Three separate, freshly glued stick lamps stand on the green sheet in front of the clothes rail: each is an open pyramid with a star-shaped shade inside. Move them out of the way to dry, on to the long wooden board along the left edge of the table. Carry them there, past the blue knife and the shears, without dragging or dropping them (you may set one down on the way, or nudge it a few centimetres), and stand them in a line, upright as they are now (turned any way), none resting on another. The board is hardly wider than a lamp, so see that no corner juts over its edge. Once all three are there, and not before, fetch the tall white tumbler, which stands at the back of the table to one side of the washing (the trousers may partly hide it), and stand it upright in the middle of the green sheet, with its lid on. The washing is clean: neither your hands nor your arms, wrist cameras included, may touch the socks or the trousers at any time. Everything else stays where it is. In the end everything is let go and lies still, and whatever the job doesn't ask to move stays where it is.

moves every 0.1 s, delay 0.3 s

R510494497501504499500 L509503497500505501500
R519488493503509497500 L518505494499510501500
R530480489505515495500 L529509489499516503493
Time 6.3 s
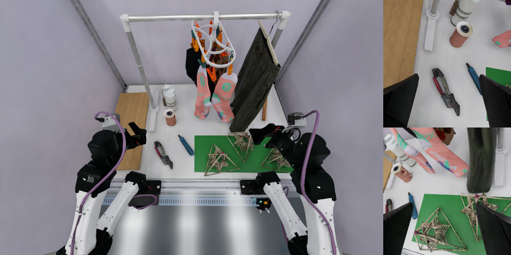C560 R564637327473525593591537517087 L434643330504538592596474506087

R530469483508517493500 L533511486499518503493
R519469484508510493500 L520508490500510502494
R509478488506505495500 L503504496
R503489493503501496500 L490499502502493500500
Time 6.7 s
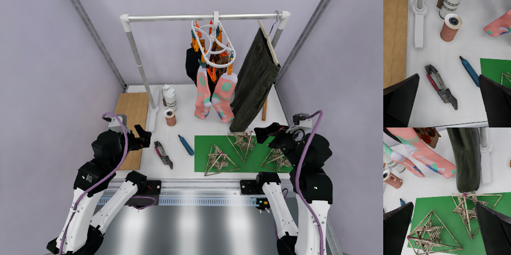C560 R571637327485526595593536504087 L442644328519540590597475491083

R501493495502500497500 L490498502502494500500
R501491496503500497500 L492499501501495500500
R501490496503500498500 L494499500501497500500
R501490496503500498500 L495499500
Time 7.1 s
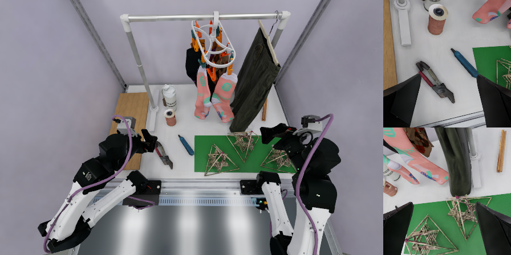C560 R574632325492523597594533500087 L447646326526541587596477482080

R501491497503500499500 L497499500
R501495499
hold
hold
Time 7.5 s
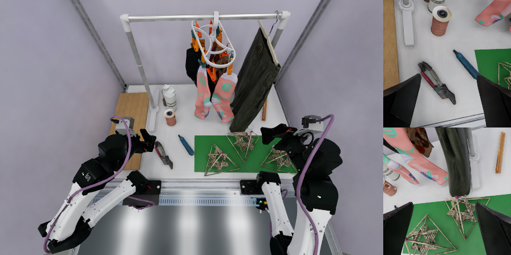C560 R574631324492522597595531501087 L445646326523540588596477485080

hold
hold
hold
hold
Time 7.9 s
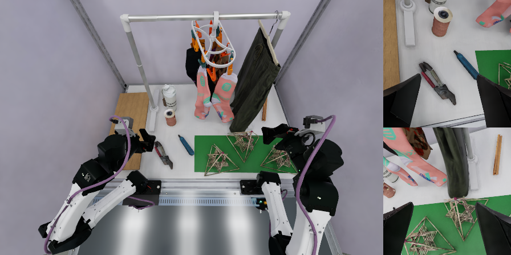C560 R575630324494521598595531500087 L445646326523540589596477486080

hold
hold
hold
R509495505501505498500 L509503497500505501460
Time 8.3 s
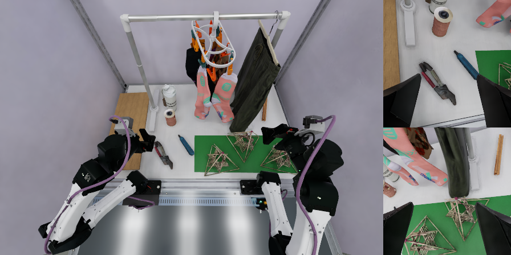C560 R575630324493521597595531500087 L445646326523540589596477486080

R517490511502509496500 L517505494500509501460
R528482517502514493500 L526508491499514502470
R537476523503518491500 L530508489500516502500
R538477523502518491500 L526507492500512502500
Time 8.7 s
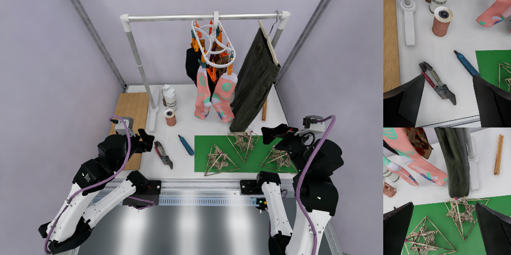C560 R575630324494521598595530500087 L446646326524540588596478484055

R542478520502520490500 L528508492500512502500
R543476516502520490500 L531507493500512502500
R541475513502518490500 L531506494501511501500
R543474508502519490500 L536505493501513500500
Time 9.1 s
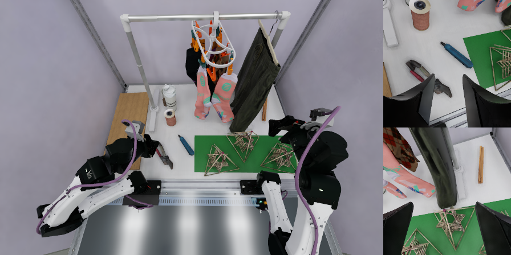C560 R582625328506519598596525489087 L454649322538542582592480467039

R544475504501519490500 L540505491502513500500
R539478501501517491500 L539502492502513499500
R536479496501516492500 L543503490502513499500
R533482492500516494500 L543503490502512499500
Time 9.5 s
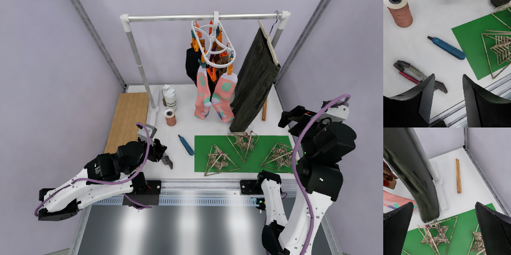C560 R593619331525517595594518472087 L462654318548546575587485454039

R534482488500517494500 L547504487503513499500
R531483486499516495500 L550504485503513500500
R529487485499516496500 L550504487504512499500
R528490484498516497500 L549502488504510499500
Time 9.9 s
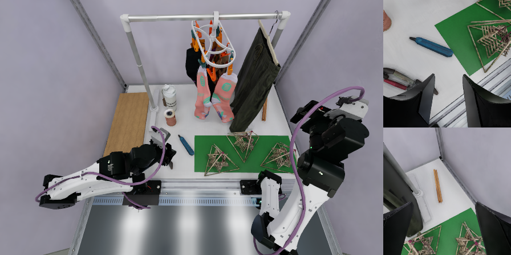C560 R605612329546512588588511453087 L475658313558549565579488440039

R518496491498510499500 L536498493504507497500
R520496489498511499500 L536497492503506496500
R522496488497512500500 L539497492503506496500
R527493483497516500500 L546499488503508497500
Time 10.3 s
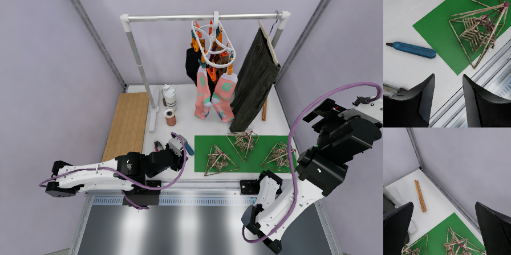C560 R614606323561508578578507438087 L488664308563552557571492430039

R528492482497517499500 L550503489504507498500
R527494483497515500500 L549502492503506497500
R526497483497515500500 L546495494503505494500
R524497484498513500500 L541485496503504491500
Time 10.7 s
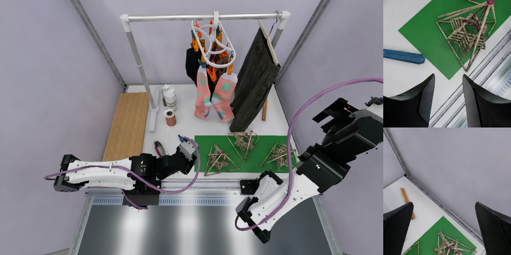C560 R620602318572506569569505428087 L498668306565554554566495425039

R518498490498509500500 L538482498503504490500
R515498492498507500500 L534482499502503491500
R513496495498506500500 L529484500502503491500
R512497496499505500500 L526484500501502492500
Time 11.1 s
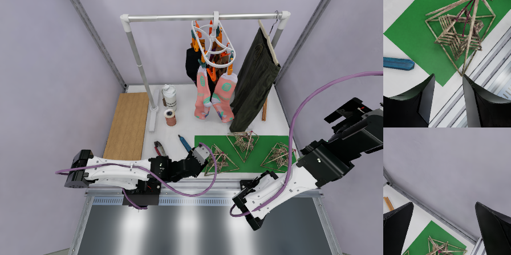C560 R625600312581506558558503419087 L506676304563558552564500423039

R512498496499505500500 L524483499501503492500
R513499495499506501500 L522485499501502493500
R513498495499506500500 L522485500501502493500
R513498495499506500500 L522485501501502493500
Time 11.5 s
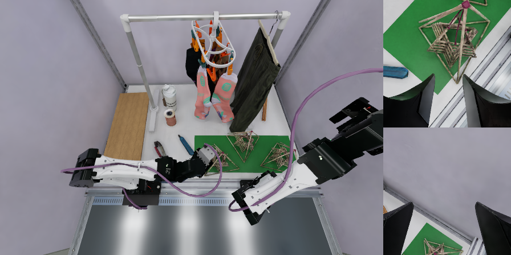C560 R628599310584506554554502416087 L511677304565556551562500422039

R512499495499505500500 L520483501501502493500
R510499496499504500500 L517481501501501493500
R508498498499503500500 L515480500501501493500
R506499500 L514480500501501493500
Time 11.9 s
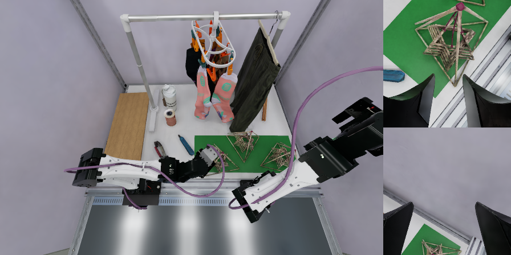C560 R630599309586506551551502414087 L514679304565556550561500421039

R506499501 L514481500501501493500
R506500501 L513481500501501493500
R505500501 L512483500501501494500
R504499500 L508489500500501496500
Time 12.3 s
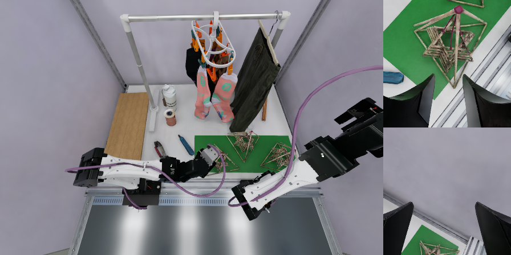C560 R631598308587506548548501413087 L515679304566556550561500421039

R502498499 L503496500
R500497499
R499498499 L499502500
L499502500
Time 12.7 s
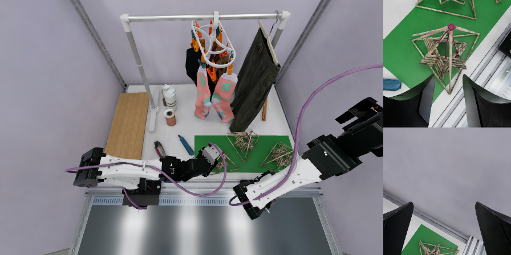C560 R632599308587508548548501412087 L518674305569552550560497420039

L498502500
L499502500
L499502500
L499502500
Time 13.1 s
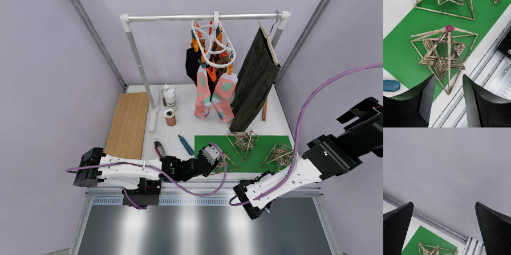C560 R633598308588507547547501412087 L519674304570551550560496420039

L499502500
L499502500
L499502500
L499502500
hold
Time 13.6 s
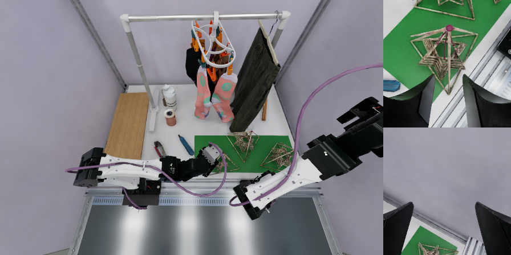C560 R633598308588507547547501412087 L519674304570551550560496420039

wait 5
L508506505501500501494
L515511508501500501494
L521513511
L519504507
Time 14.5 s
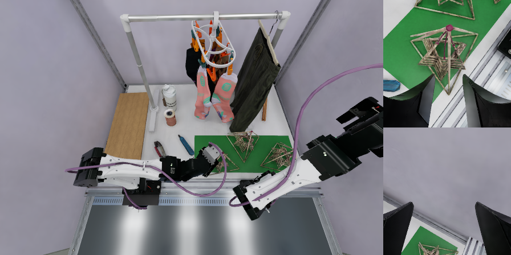C560 R632598308588506547547501412087 L519674304570552550560496420039

L520494506501502495490
L520489505501502493490
L520490506501502494493
L518494506501501495500
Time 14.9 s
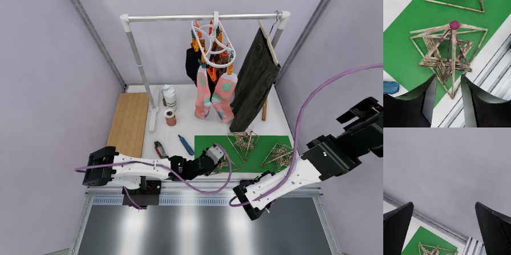C560 R632598308588506547547501412087 L521682307565556551561500421034

L516495505501502496500
L516493505502502495500
L516493505502502495500
L516493504502501495500
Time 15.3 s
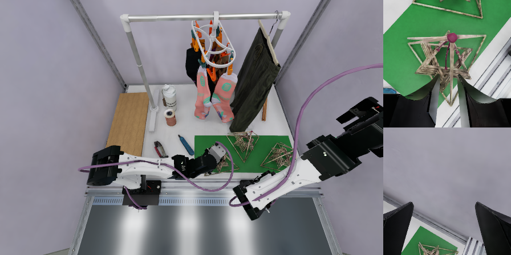C560 R632598308588506547547501412087 L524683309566555550561499421025

L514491503501501496500
L512489502501501496500
L510487501501501495500
L508488501501501496500
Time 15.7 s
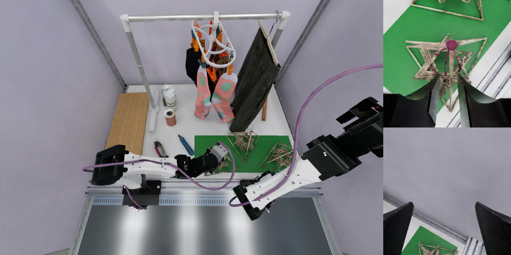C560 R632598308588507547547501412087 L526685310567555550561499420025

L507490500501501496500
L507490500501501497500
L506490500501501497500
L505492500501501497500
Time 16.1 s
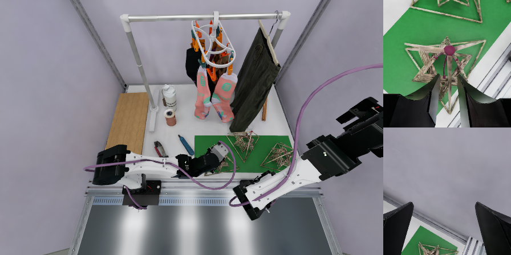C560 R632598308588507547547501412087 L527684310567554550561498421025

L503496500
hold
hold
L498501500
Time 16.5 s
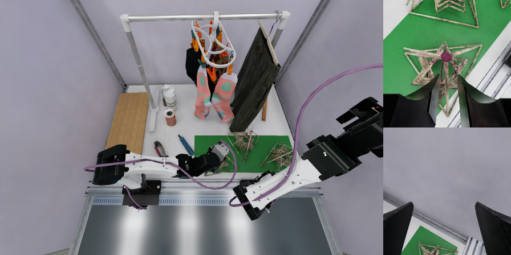C560 R632598308588507547547501412087 L529682311569552550560497420025

L498501500
L498501500
L498501500
L498501500
L498501500
L498501500
L498501500
L498501500
L498501500
L498501500
L498501500
L498501500
L498501500
L498501500500500501476
L498501500500500501476
L499500499500500501485
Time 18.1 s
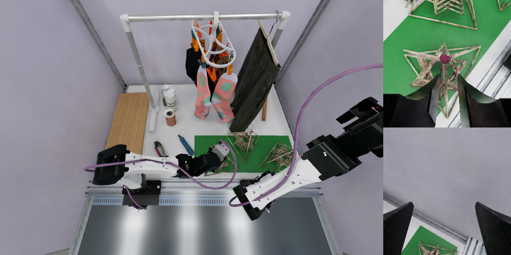C560 R632598308588507547547501412087 L529682311570551550560497420025

hold
L498488500
L497475500
L492459500
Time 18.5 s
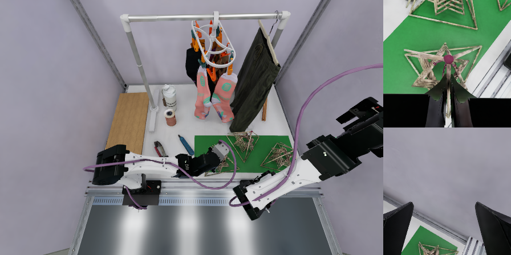C560 R632598308588507547547501412087 L529682311570551550560497420004

L490444500
L493453501
L495471501
L498492500
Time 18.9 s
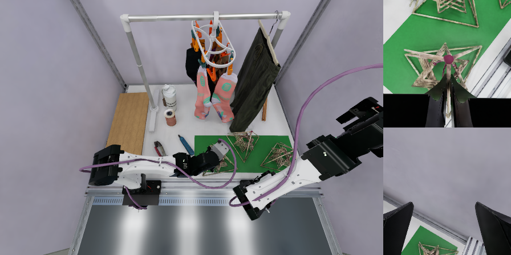C560 R632598308588507547547501412087 L527679310568553550560498420004

L501503500500501503497
L504501500
L505498500
L505498501
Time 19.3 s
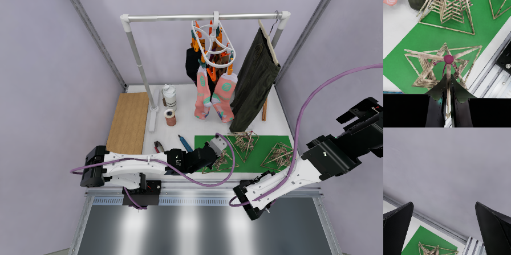C560 R632598308588507547547501412087 L524667310570551550560497420004

L505498501
L505498501
L503498500
L502498500
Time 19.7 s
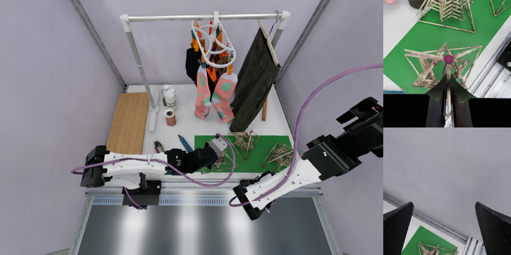C560 R632598308588507547547501412087 L525667310569552550559498420004

hold
hold
hold
hold
